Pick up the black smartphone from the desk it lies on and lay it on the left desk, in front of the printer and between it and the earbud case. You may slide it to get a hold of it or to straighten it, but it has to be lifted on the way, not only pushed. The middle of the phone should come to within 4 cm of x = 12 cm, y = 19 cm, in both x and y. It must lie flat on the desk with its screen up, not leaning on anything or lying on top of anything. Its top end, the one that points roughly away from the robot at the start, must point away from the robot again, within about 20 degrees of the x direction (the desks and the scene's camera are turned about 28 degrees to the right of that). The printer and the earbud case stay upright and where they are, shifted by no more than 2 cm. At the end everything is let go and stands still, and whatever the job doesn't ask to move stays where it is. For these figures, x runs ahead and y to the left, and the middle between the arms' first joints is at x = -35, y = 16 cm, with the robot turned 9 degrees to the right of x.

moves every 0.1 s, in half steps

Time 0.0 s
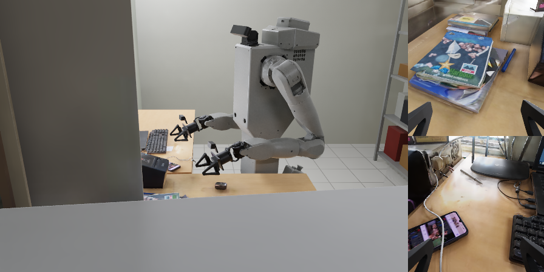C520 R454683747412534467465500594089e605674797 L494681630412533467466502594089e642674691

R499500496501494496500
R498494489502488494500 L500506500
R496494482506476489500 L500506500
R492490480508468488500
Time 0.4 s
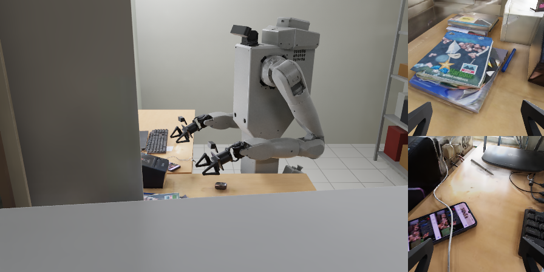C520 R456686745418541460457502590089e603674800 L494681630412533467466502594089e642674691

R488486479510466489500
R488486479512466489500
R490490475513466488500
R489490477514466490500
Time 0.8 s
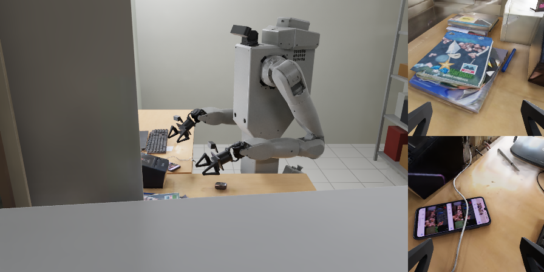C520 R455685740436553444435502576089e586675816 L494681630412533467466502594089e642674691

R490492475516466491500
R489494477516466491500
R487494476516466491500
R486494480518466492500e378464573
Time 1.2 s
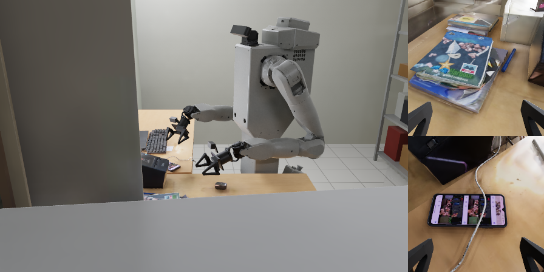C520 R455686735456564436419502558089e567672828 L494681630412533467466502594089e642674691

R486494480519466494500e375456570
R488496481521462495500e371448564
R486496480521462495500e368444555
R483494483522464497500e368440544
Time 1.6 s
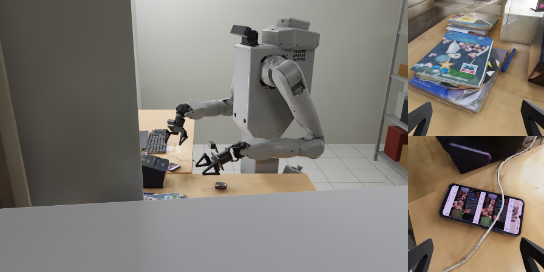C520 R455687730474572436408503540089e548665838 L494681630412533467466502594089e642674691

R480492484522464497500e372438533
R481494483522462497500e374438519
R479494482523462500500e376438509
R480496480525458502500e375436500
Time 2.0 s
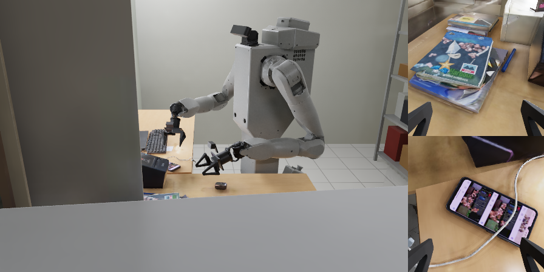C520 R455688726492580441402503518089e528656841 L494681630412533467466502594089e642674691

R480496478527456503500e376436492
R478498477528452504500e375436481
R477498475530450506500e375438470
R478500473531446507500e376438460
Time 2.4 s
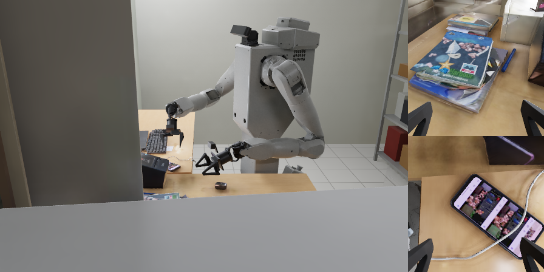C520 R455690722503586449400503499089e514650839 L494681630412533467466502594089e642674691

R476502472535444508500e380440451
R476504472536442511500e382444443
R474506472536440513500e387448436
R475506470537438515500e393452430
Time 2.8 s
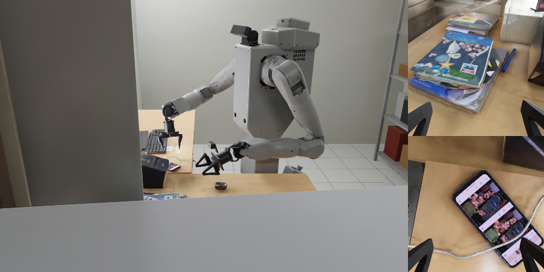C520 R455692720510591460402502481089e504645835 L494681630412533467466502594089e642674691

R473508467536436517500e402456425
R477508464534436517500e409460421
R476510466533440520500e419464424
R475510468529442521500e428466428
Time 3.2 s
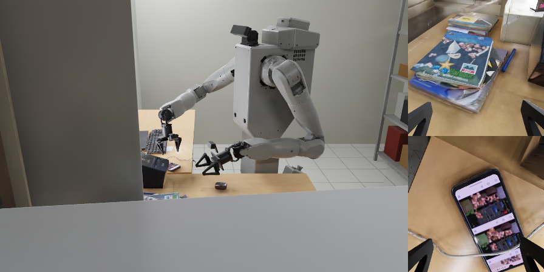C520 R453696716513597482414502450089e492640825 L494681630412533467466502594089e642674691

R479510469524448521500e440470436
R481510470520454520500e454476445
R485508476512466515500
R489508483507478511500
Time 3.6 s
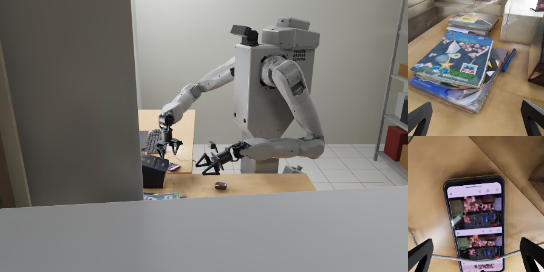C520 R452700712506600496430501428089e484637816 L494681630412533467466502594089e642674691

R494512492506484508500
R497514497506486506500
R495506496504490506500
R496504494501494504500e487484495
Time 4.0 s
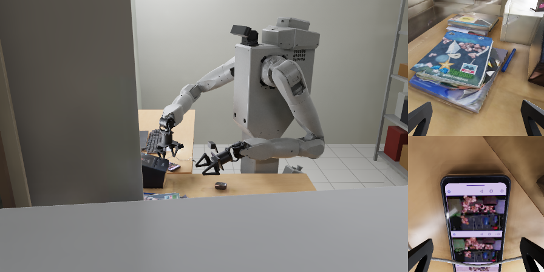C520 R451703712501600500437501423089e483637814 L494681630412533467466502594089e642674691

R498506495e488486498
R494508498
R492502497
hold
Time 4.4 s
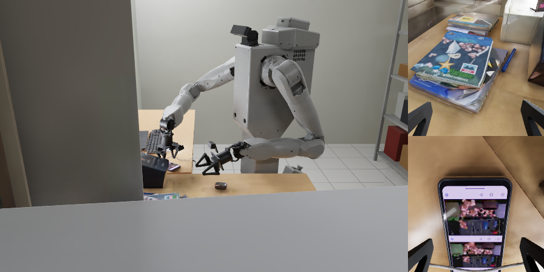C520 R451705711501600500437501422089e482636814 L494681630412533467466502594089e642674691

hold
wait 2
R497504501
R496510505
R495514507
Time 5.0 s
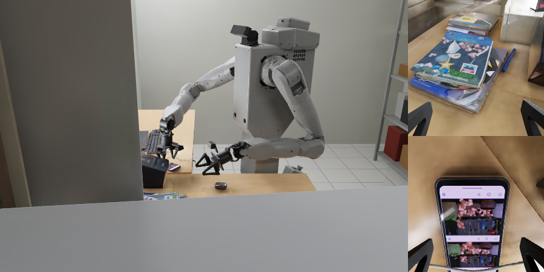C520 R450705711500600499438500422089e482636814 L494681630412533467466502594089e642674691

R498512506
R499512504
R501516503
R501520504
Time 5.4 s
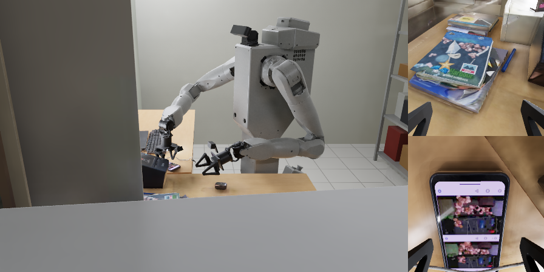C520 R449707712500600499438499422089e482636814 L494681630412533467466502594089e642674691

R502516505
R503514503
R502514501
R502516501
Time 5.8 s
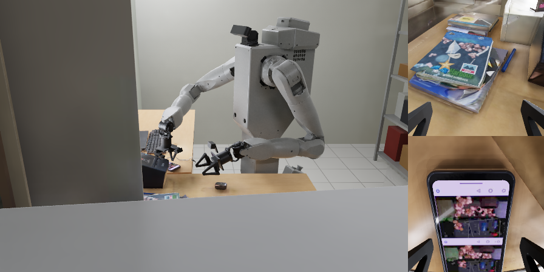C520 R449709712500600499437499422089e483636814 L494681630412533467466502594089e642674691

R504518499
R504518499
R504520499
R504518501
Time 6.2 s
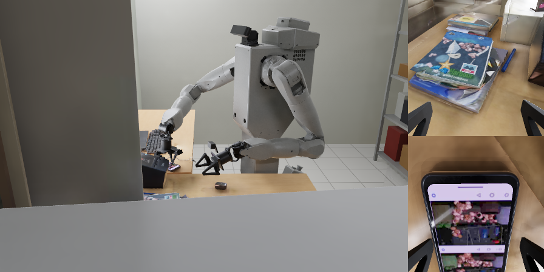C520 R449712712500600499437499422089e483637813 L494681630412533467466502594089e642674691

R504512501
R504506499
hold
hold
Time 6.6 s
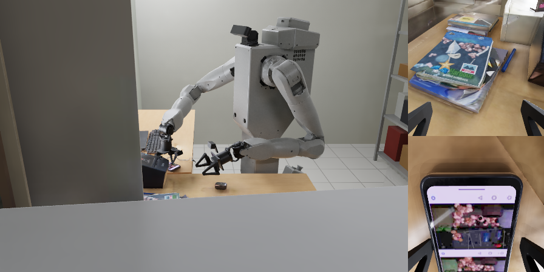C520 R449713712500600499437500422089e484638813 L494681630412533467466502594089e642674691

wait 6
R504504501
R508506503503498499500
R508506503
R506504500
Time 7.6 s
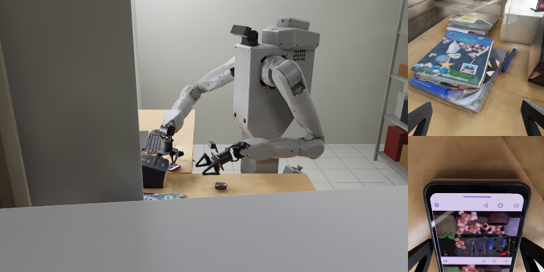C520 R450714712500600500438501421089e484638813 L494681630412533467466502594089e642674691

R503500499500500500460
R502500501500500500460
R501498503500500500460
R501500503500500500460
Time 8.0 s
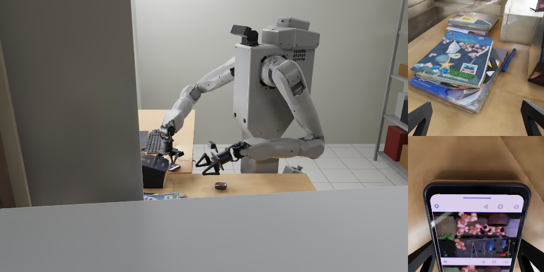C520 R450714712500600500438501421080e484638813 L494681630412533467466502594089e642674691

R501500503500500500460
R508496501
R516492502
R542490496
R560490494
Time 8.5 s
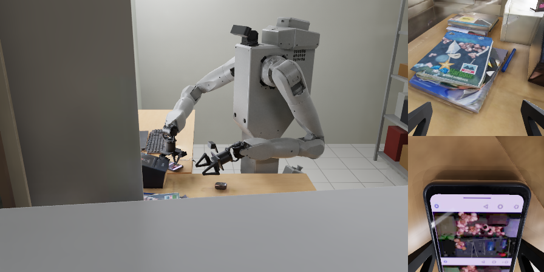C520 R456714712500600501439501421080e485639814 L494681630412533467466502594089e642674691

R567492484
R567494473
R544494477
R545490469
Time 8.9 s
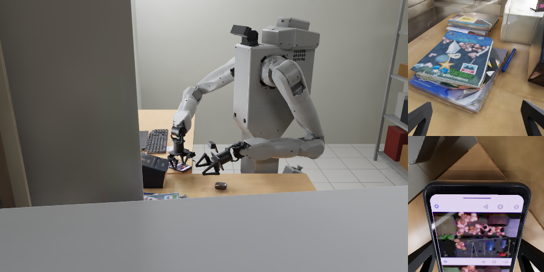C520 R467714709501600501438501421080e486641813 L494681630412533467466502594089e642674691

R546486466
R544484465
R548460455498490499490
R550438450497486501490
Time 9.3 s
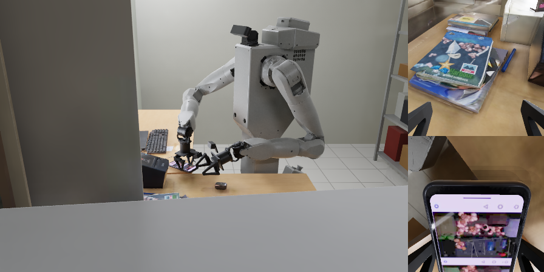C520 R475713705501600502440503420080e486642810 L494681630412533467466502594089e642674691

R531448460497490501490
R501466473495496502490
R488488492
R490496503
